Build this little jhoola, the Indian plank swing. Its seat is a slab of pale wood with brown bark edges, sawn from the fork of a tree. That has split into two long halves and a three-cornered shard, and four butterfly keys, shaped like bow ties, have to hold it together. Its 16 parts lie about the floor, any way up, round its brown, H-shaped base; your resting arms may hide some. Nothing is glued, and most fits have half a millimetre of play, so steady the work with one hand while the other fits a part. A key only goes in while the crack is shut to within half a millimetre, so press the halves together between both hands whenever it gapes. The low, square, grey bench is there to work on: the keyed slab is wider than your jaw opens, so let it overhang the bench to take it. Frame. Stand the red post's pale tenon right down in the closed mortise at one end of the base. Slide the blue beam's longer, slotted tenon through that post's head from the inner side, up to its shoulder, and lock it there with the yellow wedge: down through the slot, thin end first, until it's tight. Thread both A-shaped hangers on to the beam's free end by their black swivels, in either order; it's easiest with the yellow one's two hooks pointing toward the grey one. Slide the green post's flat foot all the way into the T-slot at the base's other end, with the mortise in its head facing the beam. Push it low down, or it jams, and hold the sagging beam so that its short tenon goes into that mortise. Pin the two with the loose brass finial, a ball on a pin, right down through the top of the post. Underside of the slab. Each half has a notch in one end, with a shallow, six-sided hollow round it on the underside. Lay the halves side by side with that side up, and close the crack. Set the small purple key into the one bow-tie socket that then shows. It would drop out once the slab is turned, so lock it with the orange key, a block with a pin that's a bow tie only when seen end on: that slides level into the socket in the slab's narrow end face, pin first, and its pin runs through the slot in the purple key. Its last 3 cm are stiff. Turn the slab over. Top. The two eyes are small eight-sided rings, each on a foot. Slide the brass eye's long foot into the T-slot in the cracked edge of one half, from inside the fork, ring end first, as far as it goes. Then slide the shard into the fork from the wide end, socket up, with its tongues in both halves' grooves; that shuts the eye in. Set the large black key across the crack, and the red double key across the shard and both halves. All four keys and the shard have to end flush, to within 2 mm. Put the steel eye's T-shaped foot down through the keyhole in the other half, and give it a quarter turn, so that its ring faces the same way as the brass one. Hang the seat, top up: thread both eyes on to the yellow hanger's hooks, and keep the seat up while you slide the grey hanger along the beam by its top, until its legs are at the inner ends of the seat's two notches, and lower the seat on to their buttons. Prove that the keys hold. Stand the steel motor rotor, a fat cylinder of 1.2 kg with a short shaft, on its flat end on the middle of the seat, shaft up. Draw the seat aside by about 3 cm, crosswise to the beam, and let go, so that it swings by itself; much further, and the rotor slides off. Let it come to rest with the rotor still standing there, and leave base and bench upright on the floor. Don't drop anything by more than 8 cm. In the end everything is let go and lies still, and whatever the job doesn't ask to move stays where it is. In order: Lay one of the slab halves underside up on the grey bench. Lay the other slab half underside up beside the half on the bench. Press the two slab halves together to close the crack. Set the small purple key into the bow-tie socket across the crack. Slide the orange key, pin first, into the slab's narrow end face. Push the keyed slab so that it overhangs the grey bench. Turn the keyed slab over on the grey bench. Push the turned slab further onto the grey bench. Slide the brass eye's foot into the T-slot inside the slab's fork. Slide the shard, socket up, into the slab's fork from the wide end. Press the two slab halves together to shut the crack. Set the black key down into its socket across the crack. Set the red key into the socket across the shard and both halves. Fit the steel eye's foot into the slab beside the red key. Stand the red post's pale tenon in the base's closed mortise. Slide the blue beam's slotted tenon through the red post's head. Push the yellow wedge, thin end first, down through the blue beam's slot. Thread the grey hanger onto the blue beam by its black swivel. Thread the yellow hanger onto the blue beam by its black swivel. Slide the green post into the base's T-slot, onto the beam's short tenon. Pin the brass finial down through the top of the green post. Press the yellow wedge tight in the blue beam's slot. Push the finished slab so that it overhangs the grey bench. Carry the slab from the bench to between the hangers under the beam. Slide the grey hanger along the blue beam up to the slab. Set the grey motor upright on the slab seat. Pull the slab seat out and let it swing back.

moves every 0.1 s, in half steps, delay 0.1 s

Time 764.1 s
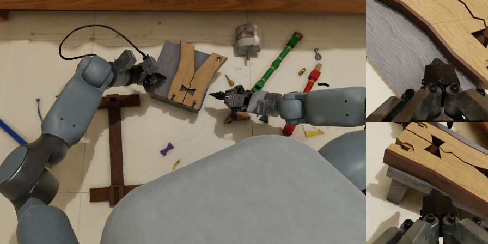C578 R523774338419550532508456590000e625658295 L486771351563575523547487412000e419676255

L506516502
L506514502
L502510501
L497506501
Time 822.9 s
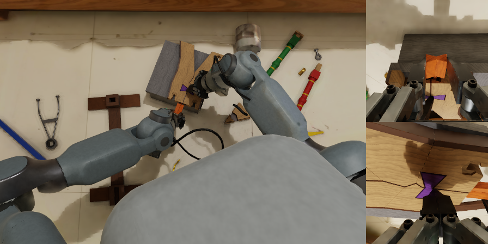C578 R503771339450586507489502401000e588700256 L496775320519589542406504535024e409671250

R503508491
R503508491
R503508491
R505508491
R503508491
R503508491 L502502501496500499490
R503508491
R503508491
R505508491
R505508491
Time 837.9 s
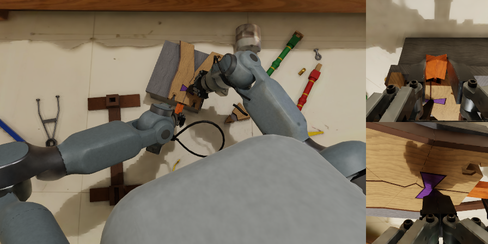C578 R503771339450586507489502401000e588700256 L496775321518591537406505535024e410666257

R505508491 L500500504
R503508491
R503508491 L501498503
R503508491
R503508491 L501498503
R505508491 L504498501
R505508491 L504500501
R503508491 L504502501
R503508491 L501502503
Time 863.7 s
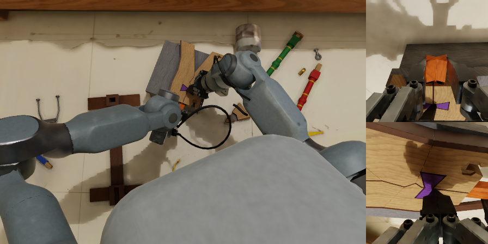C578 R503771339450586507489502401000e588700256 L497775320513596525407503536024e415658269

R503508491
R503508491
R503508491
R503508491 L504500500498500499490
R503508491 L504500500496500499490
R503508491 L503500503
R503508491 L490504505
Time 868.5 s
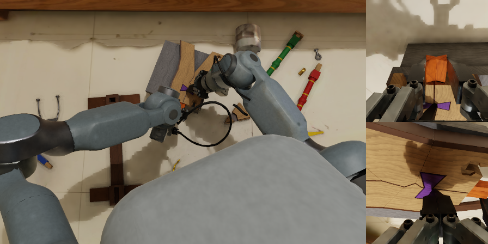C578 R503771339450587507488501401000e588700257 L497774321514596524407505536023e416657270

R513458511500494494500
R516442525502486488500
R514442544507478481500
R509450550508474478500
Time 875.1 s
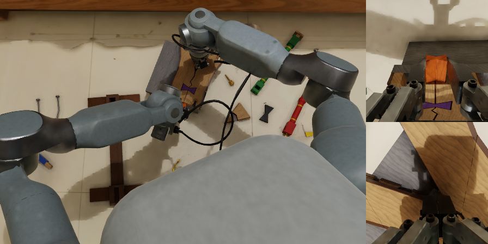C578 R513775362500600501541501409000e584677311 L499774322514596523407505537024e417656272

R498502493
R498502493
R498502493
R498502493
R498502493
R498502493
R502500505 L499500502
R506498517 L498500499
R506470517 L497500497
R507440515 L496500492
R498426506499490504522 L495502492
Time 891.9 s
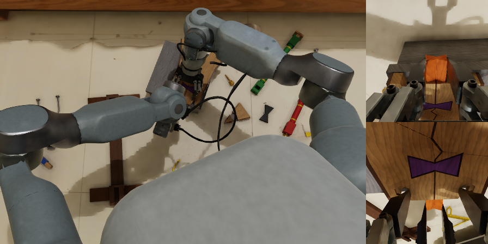C578 R501771334485591462593500465058e582678310 L498775324510597522407501537023e420655274

R499506487 L518490504502502494490
R499506487 L518490504501500492490
R499506487 L518490504499500491490
R499506487 L516490504501500496490
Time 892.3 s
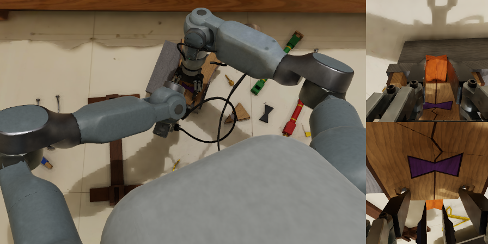C578 R501771334485591462593500465058e582678310 L498775324511597523407502537024e420655274

R499506487 L514490503503500499490
R499506487 L516492504
R499506487 L516492504
R499506487 L514492503
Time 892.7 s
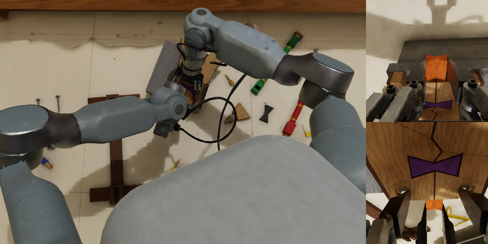C578 R501771334485591462594500465058e582678310 L498774324510597523407501537024e420655274

R499506487 L514492503
R499506487 L514492503
R499506487 L514492503
R499506487 L514492503
R499506487 L514492503
R499506487 L513494505
R499506487 L512494507
R499506487 L514494509
R499506487 L513494511
R499506487 L514492514
R499506487 L514492514
R499506487 L514492514
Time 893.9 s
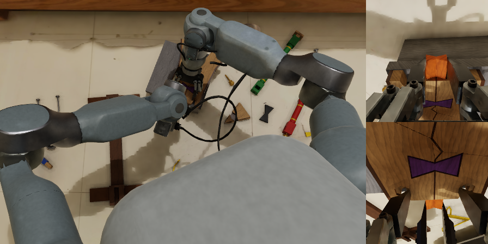C578 R501771334485591462594500465058e582678310 L498774325510597523407501537024e420655275

R499506487 L513492516
R499506487 L515490516
R497506486 L500500500500500500490
R497506486 L500500500
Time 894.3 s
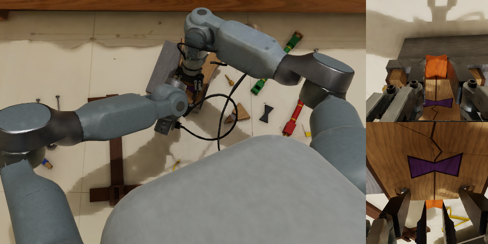C578 R501771334485591462593500464058e583678310 L499774325510597522407501537023e421655275

R497506486
R497506486
R496506483 L502498505
R496506483 L505498508
R494506481 L507496511
R494508481 L507496515
R494508481 L508496518
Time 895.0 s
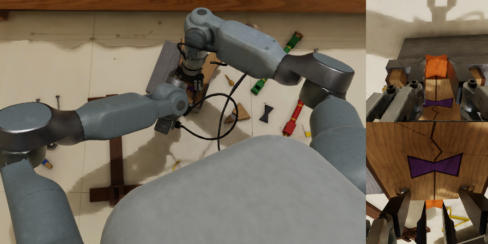C578 R501771334486591462593500464058e583678310 L499774326510597522407501537023e421655276

R494506481 L510494519
R494506481 L510494519
R494508481 L510494519
R494508481 L511494517
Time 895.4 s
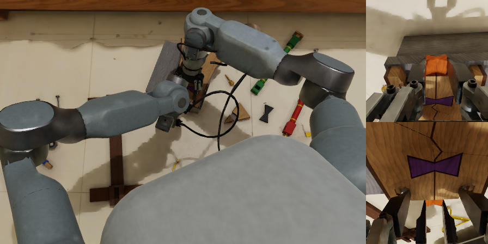C578 R501771334486591462593500464058e583678310 L499774327510597521407501537023e422655276

R494506481 L508492514
R494506481 L507492511
R494508481 L507494509
R494508481 L505494508
R494506481 L505494508
R494506481 L505494508
R494508481 L505494508
R494508481 L500498504501500498514
R494506481 L497502501
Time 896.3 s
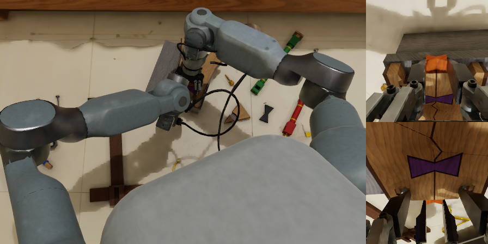C578 R501771334486591462593500464058e583678310 L500774328510597522407501537024e423655277

R494506481
R494508481 L487508495
R494508481 L486508497501498503496
R494506481 L486508497
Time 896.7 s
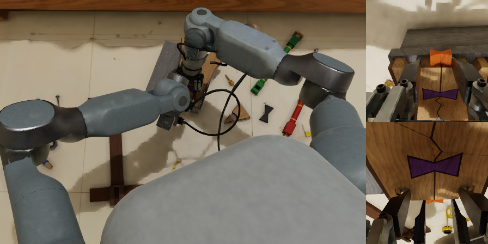C578 R501771334486591462593500464058e583678310 L501773329512597523407503538035e423655277

R494506481 L486508497
R494508481 L487508495
R494508481 L489506496
R494506481 L491506497
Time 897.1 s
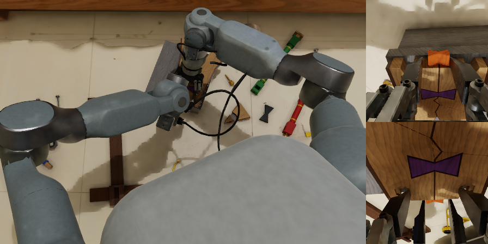C578 R501771334485591462593500464058e582678310 L501774329512597523407502537032e422655276

R496506482 L495504492
R496508482 L493502485
R496508482 L495502485
R496506482 L497502484
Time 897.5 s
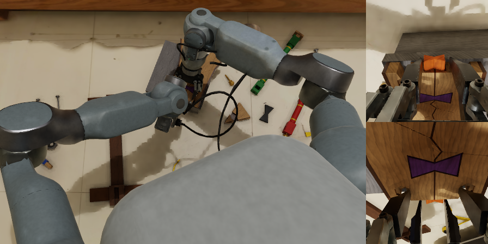C578 R501771334485591462593500464058e582678310 L499774327511597523407502537032e421655276

R496506482 L497500484
R496508482 L497500486
R497508484 L499500491498502499485
R497506484 L501500496498500499485
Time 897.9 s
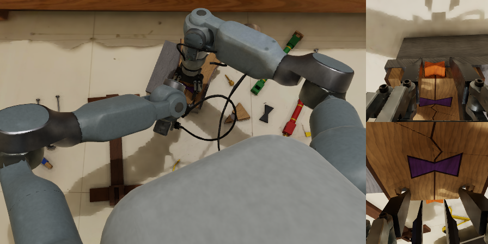C578 R501771333485591462593500464058e582678310 L498774325511597523407502537030e420655275

R497506484 L500500500500500500489
R497506484
R497506484
R497506484
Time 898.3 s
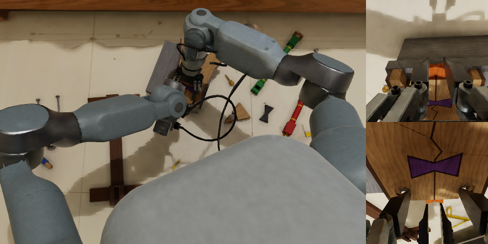C578 R501771333485591462593500464058e582678310 L498774325511597523407502537018e420655275

R497506484
R497506484 L500500500500500500493
R497506484 L500500500500500500493
R497506484 L500500500500500500495
R497506484
R497506484
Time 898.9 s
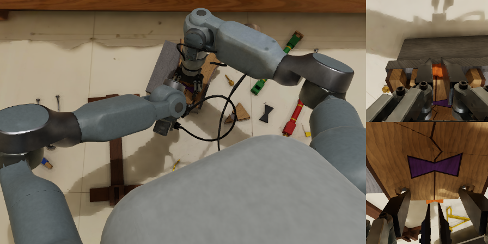C578 R501771333485591462593500464058e582678310 L498774325511597523407502537012e420655275

R497506484
R497506484
R497506484
R497506484
R497506484
R497506484
R497506484
R497506484
R497506484
R497506484
R497506484 L503500503
R497506484 L504498506
R496508482 L505496508
R496508482 L507496511
R495508479 L506496513
R495508479 L506496513
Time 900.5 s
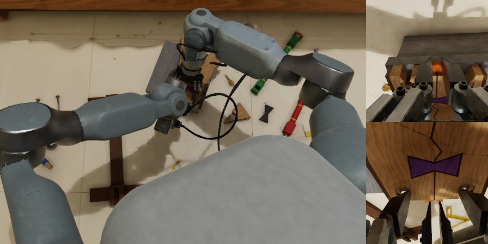C578 R501771333485591462593500464058e582679310 L499774326511597523407502537012e421655275

R495508479 L505496515
R495508479 L506496517
R495508479 L507494522
R495508479 L508492524
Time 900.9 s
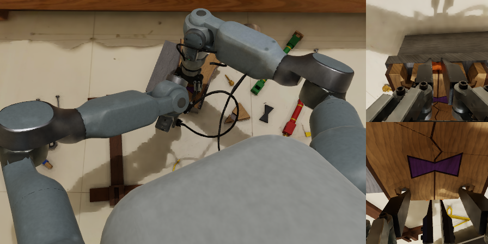C578 R501771333485591462593500464058e582679310 L500774327511597521407502537012e422655276

R495508479 L508492524
R495508479 L509492522
R495508479 L506492519
R495508479 L506492519
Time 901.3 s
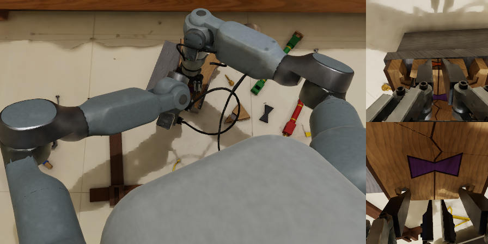C578 R501771333485591462593500464058e582679310 L500774328510597521407502538012e424655277

R495508479 L506492519
R495508479 L506490519
R495508479 L506490519
R495508479 L506490519
R495508479 L506490519
R495508479 L506490519
R497504486497500501514 L504494512
R498502493500500500500 L500498504
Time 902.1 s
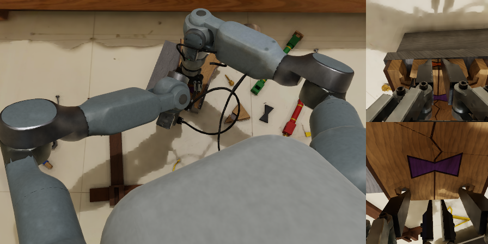C578 R501771333485591462593500464059e582679310 L500775329511597521407502538012e424655277

R500498496500498500506 L498498495
R503496499 L494500483
R504482501 L492480476
R503466503 L492462476
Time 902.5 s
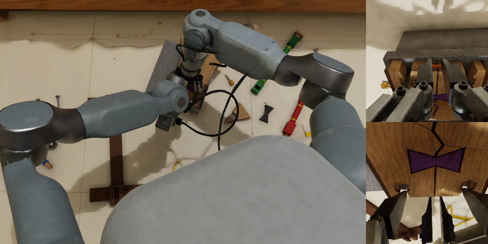C578 R500771333485591462594501465068e583678310 L499774328511597523407502537012e421654276

R505448515 L494444481
R508436524 L496440482
R506456519 L500462489
R502484507 L504486495
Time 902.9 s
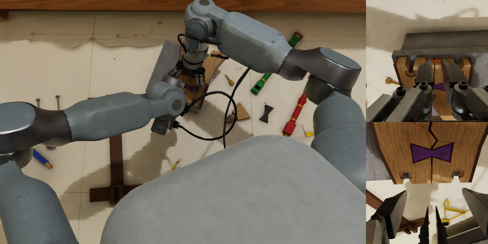C578 R502761336485591462594501465067e585676312 L497764324511597523407502537012e416650274

R502500494
R502502494
R502502494
R502502494
R503502497
R503502497
hold
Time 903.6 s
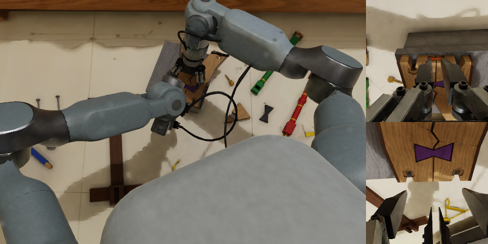C578 R502760337485591462594501465067e585675313 L498763323511597523407502537012e415650274

hold
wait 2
R498494506504490501500 L476492485501508503500
R497490509507480503500 L452486467500516506500
R493486514509476503500 L441484459500518506500
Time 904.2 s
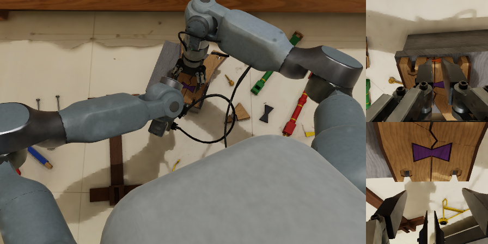C578 R502760336487592463595501469067e585675313 L495763321511597523409501540012e413648273

R490484515511476506493 L445482458500518504500
R490484515511476506493e499472525 L441484457500518506500e463438490
R493484514511476504495e501464530 L443484458500518506500e469430497
R496484518511474504500 L440482461502520507500
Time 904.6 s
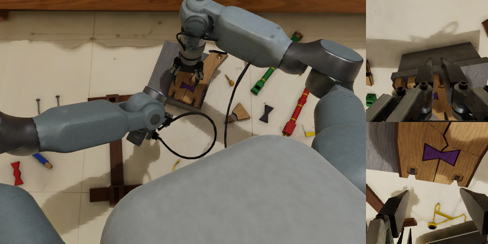C578 R501758338490594466599506486061e584672316 L483759313510597521414497552012e404639269

R492486516509474503500 L437484457502518507500
R493486519509476503500 L442484455500518506500
R489486517511476506500e498460529 L444482456500518506500e480432490
R491488518511474506500e498454533 L441482459500518506500e485424494
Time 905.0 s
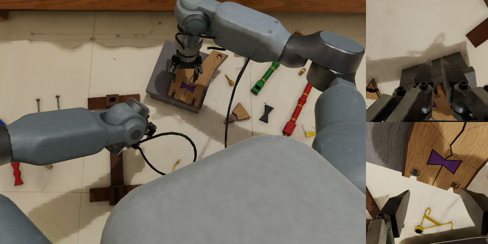C578 R500755341492595471600509503061e584668319 L471756305508597521422493562012e397629264

R496488522510474502500 L438482460502520507500
R492492521509476503494 L437484457500518506500
R488492521511476506494e491430541 L440484454500516506500e485440477
R490492522511476504500e484378567 L441484459500516506500e491436484
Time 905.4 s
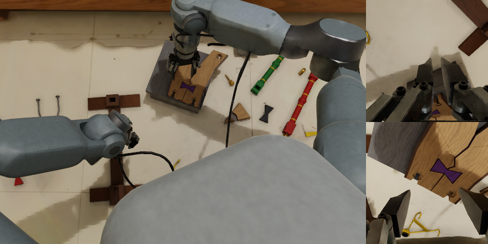C578 R499754344493597475597512521058e582659325 L459753297507598521431490572012e393617261

R502492535515468501500 L465490474499512504500
R501494539515464501500 L485498490
R504496546517460500500e403334547
R511498555519460501500 Le515484518
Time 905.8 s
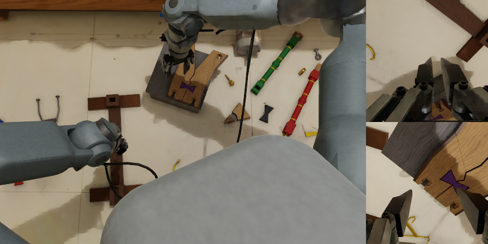C578 R494754347492598481590515542055e574632337 L453751293506598520436488576012e392609259

R512504549519462501500 Le518482522
R504508540516464502500
R492514527513464505500e464480499
R490516526513464505500
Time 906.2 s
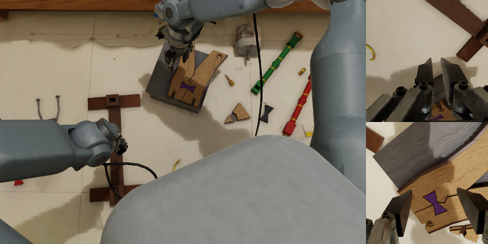C578 R495755355494599491574511566055e562618340 L453751293506598520436488576012e394607261

R495520526513464505500
R492524522513464505500 Le515486518
R493530514513466505500e458490497 Le515486516
R491532512512466507500e454488498
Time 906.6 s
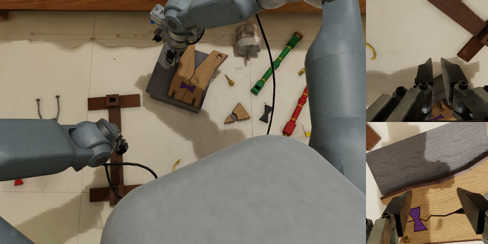C578 R493760361491600499554506584055e557617340 L453751293506598520436489576012e395606262

R498536516512466502500
R500538517510474502500
R494536511507478503500
R497530503504488501500
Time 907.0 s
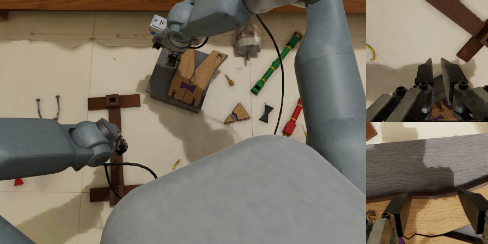C578 R492767364487599504535500594055e551618339 L453751293506598520436488576012e396606263

R495524502
R496520500
R496516500 Le507494509
R496514500 Le509494510
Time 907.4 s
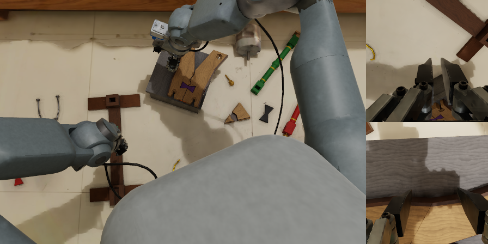C578 R492771364487599505533499594055e549622339 L453751293506598520436488576012e396605263

R496514500
R496516500
R496512499
R496506499
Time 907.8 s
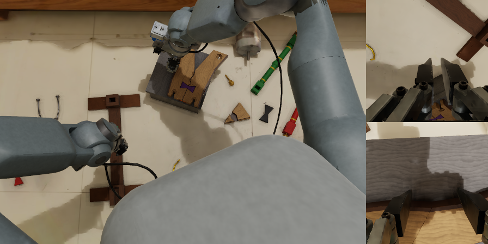C578 R491774364487599505533499594055e548624338 L453751293506598520436488576012e397605264

hold
hold
R496498499
R496498499
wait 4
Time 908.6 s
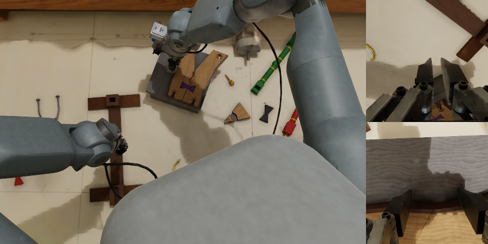C578 R491775364487599505532499595055e548625338 L453751293506598520436488576012e397605264

R512500496
R524498494500498500500
R533498493
R533500491
R536502488
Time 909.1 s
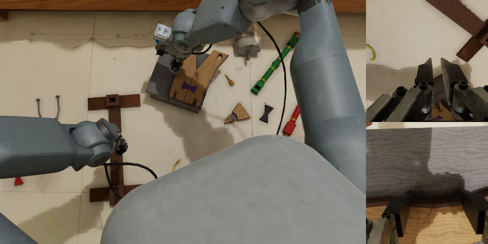C578 R494774363486599505531500595055e550624339 L453751293506598520436488576012e397605264

R539502487
R539504487
R537504486
R522498493
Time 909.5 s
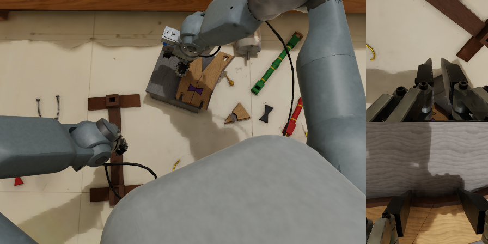C578 R500774361486599505531500595055e554622339 L453751293506598520436488576012e397605264

R506492500
R499468504
R497446503
R497460503
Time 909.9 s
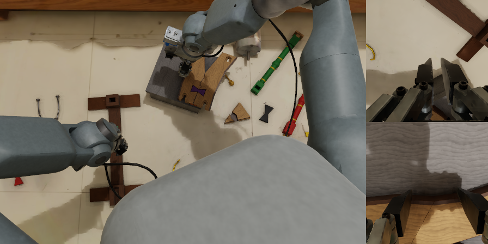C578 R501771360487599505531500595055e555619340 L453751293506598520436488576012e397605264

R499484504
hold
hold
hold
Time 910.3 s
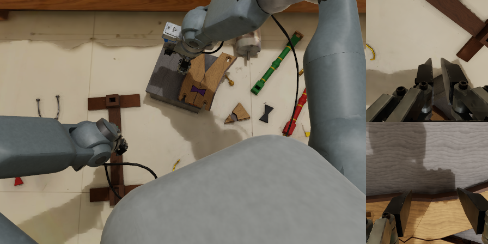C578 R501767360487599505531499595055e557615340 L453751293506598520436488576012e397605264

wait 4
R517476478513492505500
R533454457527484508500
R543444431530480507493
R541444424530480507493
R541444425529480509493e566474490
